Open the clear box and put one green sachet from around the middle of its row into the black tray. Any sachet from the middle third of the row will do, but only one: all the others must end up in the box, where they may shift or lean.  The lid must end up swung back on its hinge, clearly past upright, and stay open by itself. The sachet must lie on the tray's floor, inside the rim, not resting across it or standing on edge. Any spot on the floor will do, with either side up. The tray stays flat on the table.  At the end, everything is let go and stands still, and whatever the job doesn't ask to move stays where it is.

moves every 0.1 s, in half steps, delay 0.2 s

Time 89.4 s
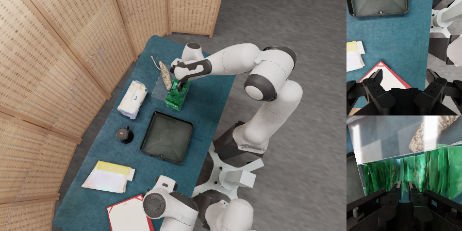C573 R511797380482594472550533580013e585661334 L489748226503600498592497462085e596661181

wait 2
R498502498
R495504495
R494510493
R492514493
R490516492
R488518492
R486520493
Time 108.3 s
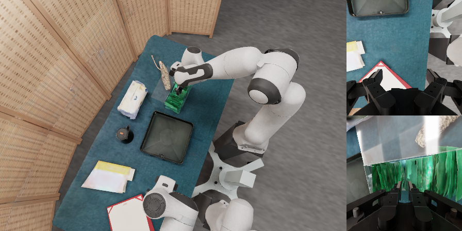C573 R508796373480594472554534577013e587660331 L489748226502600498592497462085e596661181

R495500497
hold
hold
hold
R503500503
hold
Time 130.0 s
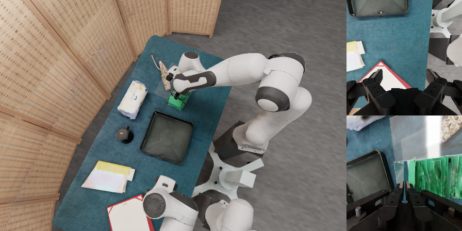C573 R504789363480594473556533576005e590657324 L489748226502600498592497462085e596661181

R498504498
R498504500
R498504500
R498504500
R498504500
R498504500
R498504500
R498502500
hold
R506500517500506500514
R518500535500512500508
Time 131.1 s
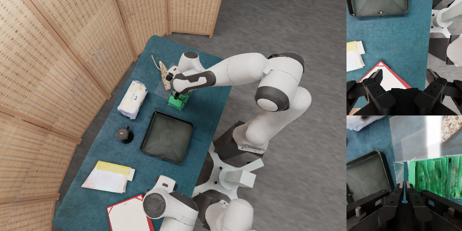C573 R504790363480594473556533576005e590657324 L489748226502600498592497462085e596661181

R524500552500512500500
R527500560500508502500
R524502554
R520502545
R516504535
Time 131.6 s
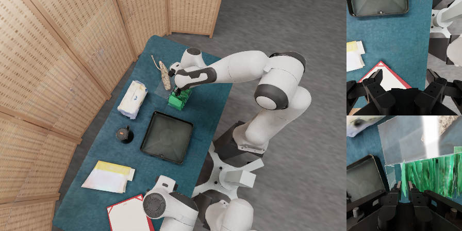C573 R507789370479594475560533573013e590657326 L489748226502600498592497462085e596661181

R512504528
R509504523
R509504521
R507502515
R507502515
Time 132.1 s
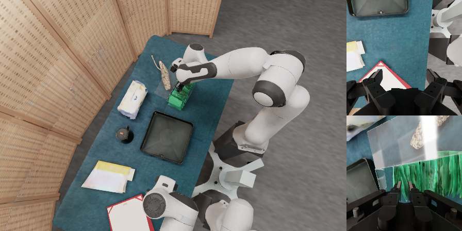C573 R510790376478594475561533572013e590658328 L489748226502600498592497462085e596661181

R507504515
R510504516
R507504513
R506502509
R505500503
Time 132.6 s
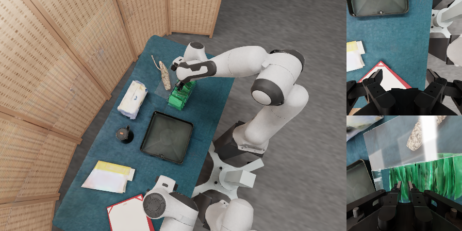C573 R510791379479594475561533572013e589658329 L489748226502600498592497462085e596661181

hold
R504498501
R502498502
hold
hold
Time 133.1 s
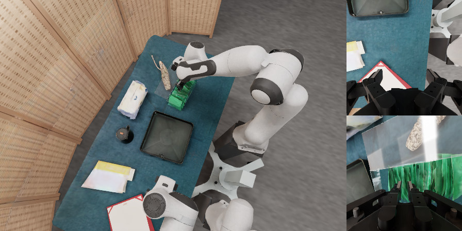C573 R511791379479594474560533573013e589659330 L489748226502600498592497462085e596661181

hold
hold
hold
R515500513509494494500
R526502527516488488500
R529502531519488486500
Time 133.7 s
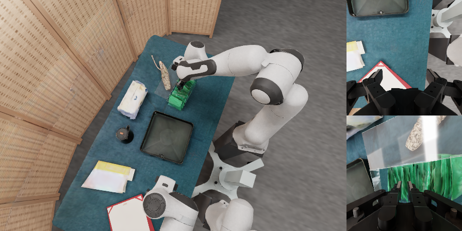C573 R511791380479594474559533574013e589659330 L489748226502600498592497462085e596661181

R527500531520490488500
R520500526518492490500
R515500523517494492500
R511498520517496492500
R508498519515498495500
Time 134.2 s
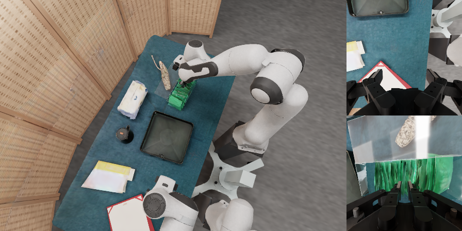C573 R517792385489597481553522582013e590659330 L489748226502600498592497462085e596661181

R503498512514500497500
R500502510512502497500
R500506510510502498500
R500510508510502500500
R497510507508504500500
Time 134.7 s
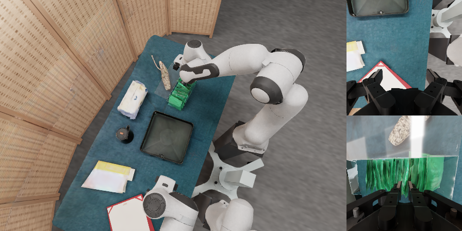C573 R520792388493599485551516585013e590659330 L489748226502600498592497462085e596661181

R497510505506504501500
R496508501506504501500
R496506501506504501500
R494506501506504501500
R494506501506504501500
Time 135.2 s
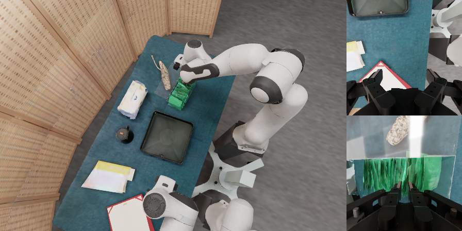C573 R520793389494599486551515585013e590659331 L489748226502600498592497462085e596661181

R496506499506504501500
R499504496
R501502496
hold
hold
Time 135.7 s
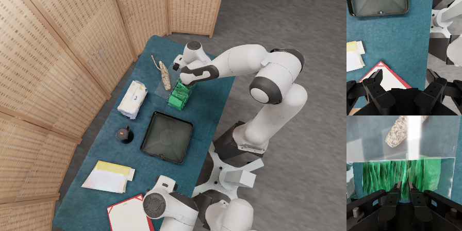C573 R519794389493599489552513585013e589659331 L489748226502600498592497462085e596661181

R502496502
R502496502
hold
hold
hold
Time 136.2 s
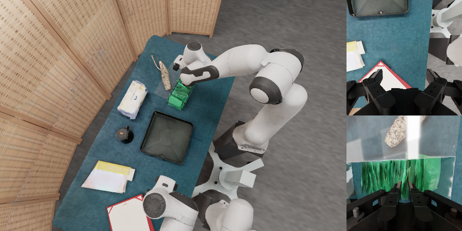C573 R519794389493599489552513584013e589659331 L489748226502600498592497462085e596661181

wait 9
R500504502
R503508503
R503512503
R501516504
R499518506
R497518507
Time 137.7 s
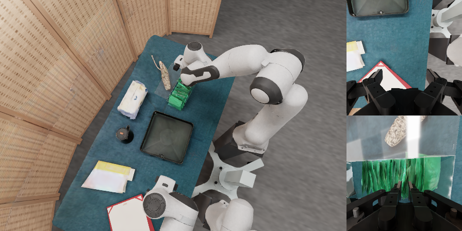C573 R520794389493599489552513584013e589659330 L489748226502600498592497462085e596661181

R497520507
R496522509
R496522509
R496522509
R494518510
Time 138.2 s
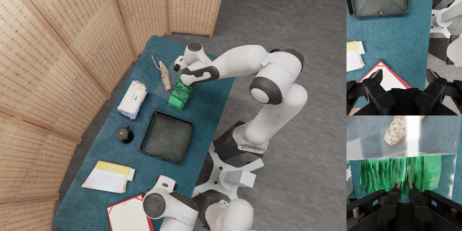C573 R520795388494599489552512584013e589659331 L489748226502600498592497462085e596661181

R493516508
R493514508
R493512508
R495512507
R495508505
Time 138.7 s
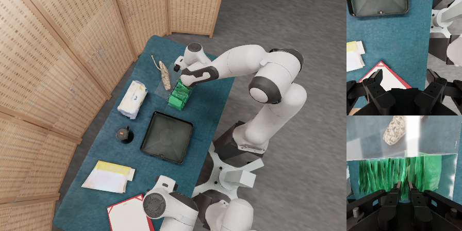C573 R520796388494599490553512584013e589659331 L489748226502600498592497462085e596661181

R495504505
R493500504
R495498503
R494500501
R496500499
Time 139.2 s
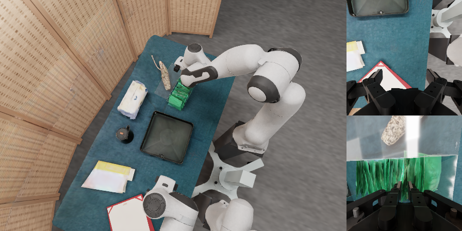C573 R520798389494599490552512585013e588660332 L489748226502600498592497462085e596661181

R498500498
hold
hold
hold
hold
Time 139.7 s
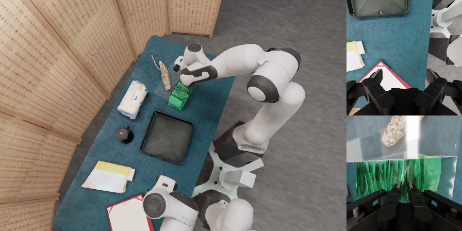C573 R520798390493599490552512585013e587660332 L489748226502600498592497462085e596661181

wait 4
R502498502
R503500503
R503500503
R503502503
R502504502
R502506502
R502506502
R502508502
R502508502
R502508502
R502508502
R502508502
R500500500
hold
hold
hold
R500500498
R498500498496500501500
R497498495
R496496493
R494496489
R493496487
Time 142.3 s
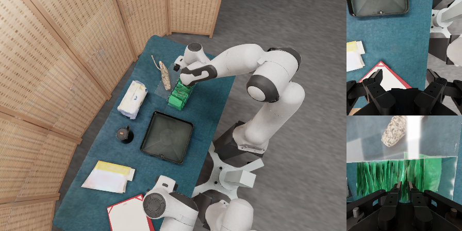C573 R520798390493599489552513584013e587660333 L489748226502600498592497462085e596661181

R493494485
R495494487
R495492487
R495490487
R495490487
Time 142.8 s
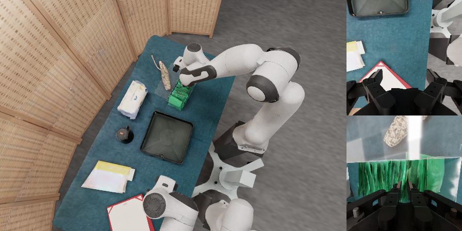C573 R519798389493599488551514585013e587660333 L489748226502600498592497462085e596661181

R497490488
R498490490
R500490490
R500490492
R500490492
R500490492
R500490492
R501490494
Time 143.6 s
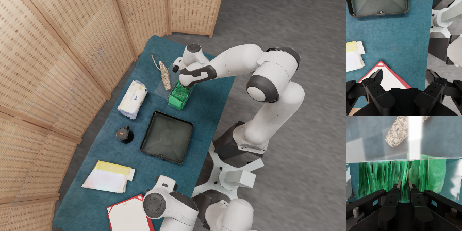C573 R518798388493599488551514585013e587660333 L489748226502600498592497462085e596661181

R501492496
R503496497
R506500499
R506502501
R506502501
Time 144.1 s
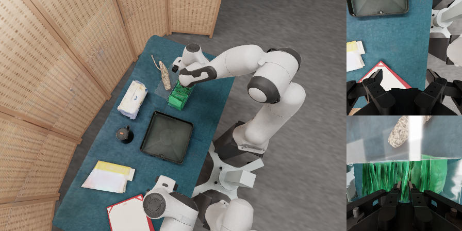C573 R517796387492599488552515584013e587660332 L489748226502600498592497462085e596661181

R504502501
hold
hold
hold
hold
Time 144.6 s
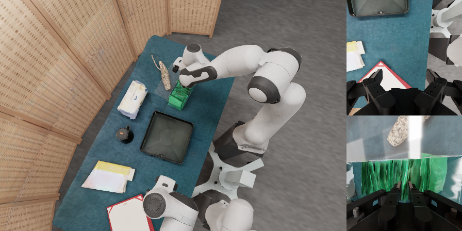C573 R518797387493599487552515584013e588660332 L489748226502600498592497462085e596661181

R500498502
R501496504
R504496509
R507496513
R507498513
R506502511
R504504507
R501506506
R501508506
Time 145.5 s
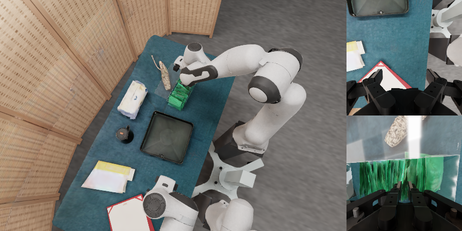C573 R519796388492599488553514583013e588659332 L489748226502600498592497462085e596661181

R501510506
R501512506
R501512506
R501514506
R499514506
R499514506
R498514509
R498512509
R498512509
R498512509
R498512509
R496510509
R494506510
R496504509
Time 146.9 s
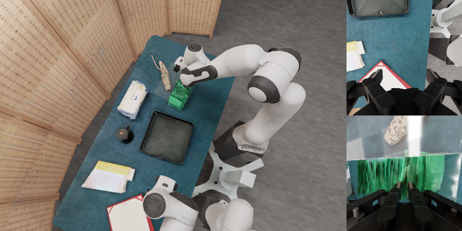C573 R520797388493599487552514584013e588660332 L489748226502600498592497462085e596661181

R495504507
R500500500
R500500500
hold
hold
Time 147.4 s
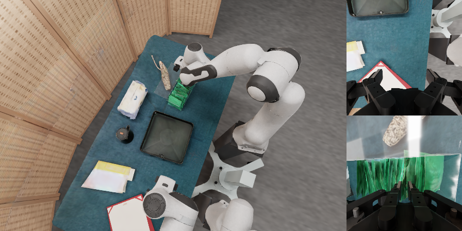C573 R520798389493599488552514584013e587660333 L489748226502600498592497462085e596661181

R500500498
R498502498
R497502495
R494502491
R493500487
R490500484
R490500482
R491498479
R491496479
R493494479
R493494479
R493494479
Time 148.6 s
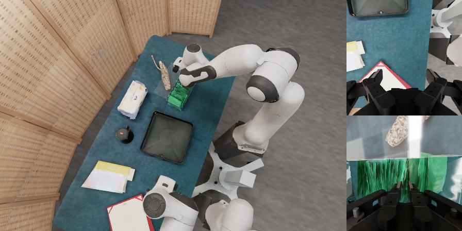C573 R518798388493599488551514585013e587660333 L489748226502600498592497462085e596661181

R496494480
R496494482
R499494484
R499494484
R499494484
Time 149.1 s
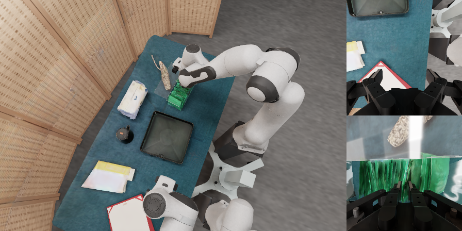C573 R518798387493599488550514585013e587660333 L489748226502600498592497462085e596661181

R499492486
R501492487
R505492493
R505492497
R506492499
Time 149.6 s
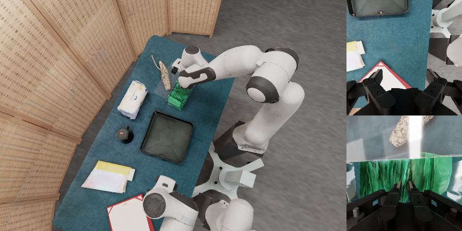C573 R517798385493599488552514584013e587660332 L489748226502600498592497462085e596661181

R504494501
R502498502
hold
hold
hold
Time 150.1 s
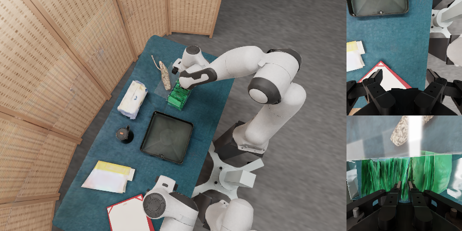C573 R517797384492599488552514584013e588659331 L489748226502600498592497462085e596661181

R500504502500504498500
R498504500500510498500
R497506497500510498500
R495506495500506500500
R492506491
R491504488
R489504486
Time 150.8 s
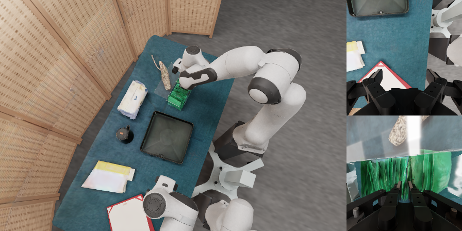C573 R518797384492599488556514582013e588659331 L489748226502600498592497462085e596661181

R488502484
R488502484
R488500482
R488500484
R488498484
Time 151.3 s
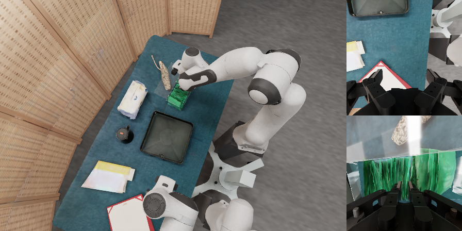C573 R516798382492599488556514582013e587659330 L489748226502600498592497462085e596661181

R491498486
R494498489
R494500491
R496500493
R496500493
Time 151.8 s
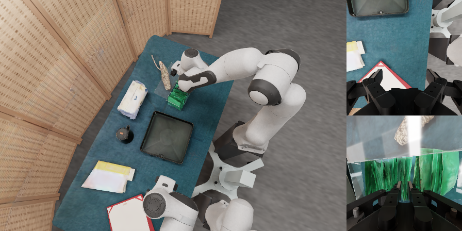C573 R515798381492599488556514582013e587659330 L489748226502600498592497462085e596661181

R496500493
R496500493
R497500495
hold
hold
hold
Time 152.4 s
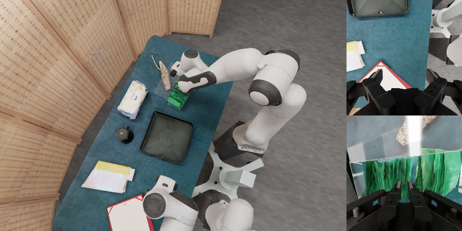C573 R515797380492599488556514582013e587659329 L489748226502600498592497462085e596661181

hold
R500496502497502503500
R500490500491502506500
R500488500491500506500
R499488496487498507500
R498486492482498510500
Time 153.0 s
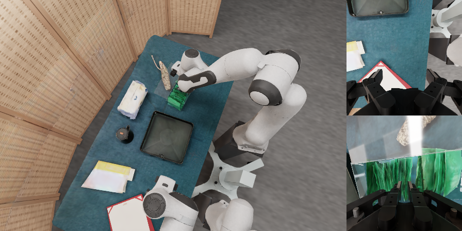C573 R514797380490599487558516580013e587659330 L489748226502600498592497462085e596661181

R498490490485496507500
R498494492489494504500
R497496495492494502500
R495498495494494501500
R497500497494494501500
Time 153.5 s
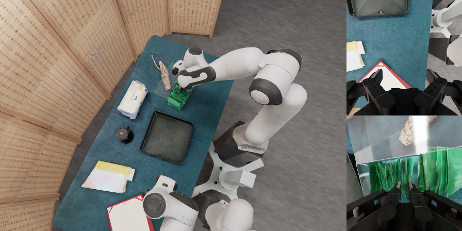C573 R514797379485597482558524578013e588659330 L489748226502600498592497462085e596661181

R498502498496494501500
R500502500496494501500
R500504500496494501500
R500506500496494501500
R498506502496494501500
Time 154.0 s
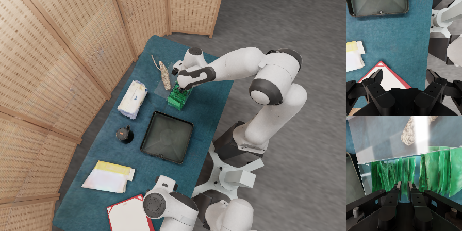C573 R514797378485597481558525577013e588659330 L489748226502600498592497462085e596661181

R498508502498494498500
R498508502498494498500
R497508503498494500500
R497506505498494500500
R497506505498494500500
R497506505498494500500
R497506505498494500500
R497506505498494500500
R500500500500500500500
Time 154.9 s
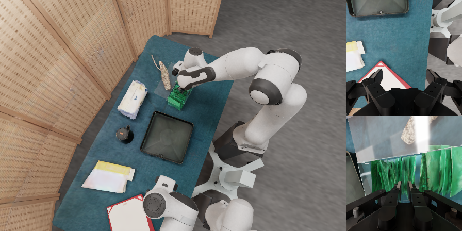C573 R514797378485597480558525578013e588659330 L489748226502600498592497462085e596661181

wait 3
R500500498498500500500
R498500498498498498500
R497500495
R494498491
R491498488
R490496484
R488496482
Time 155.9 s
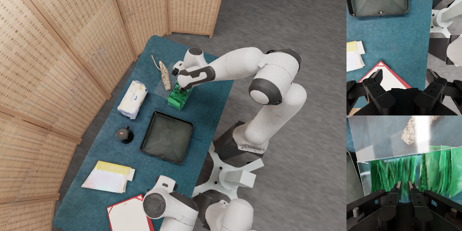C573 R514797378485597480557525578013e588659330 L489748226502600498592497462085e596661181

R490496482
R490496482
R490494484
R493494487
R494496489
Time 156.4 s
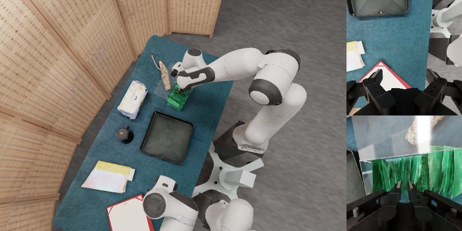C573 R513797376485597480555525579013e587659330 L489748226502600498592497462085e596661181

R496496491
R496496493
R496496493
R496496493
R496496493
R499496494
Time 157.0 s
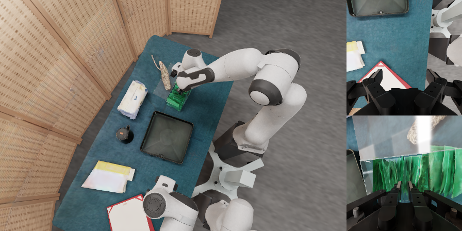C573 R512797375485597479556525579013e587659330 L489748226502600498592497462085e596661181

R500496498
R502496502
R503496503
R505496505
R503496505
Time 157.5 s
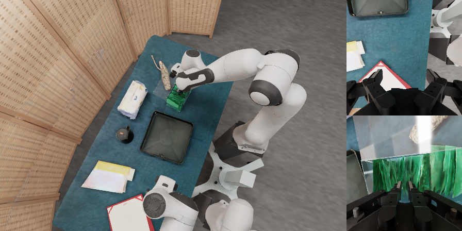C573 R512797374485597479556526579013e587659329 L489748226502600498592497462085e596661181

R503496503
R503496503
R502496502
hold
hold
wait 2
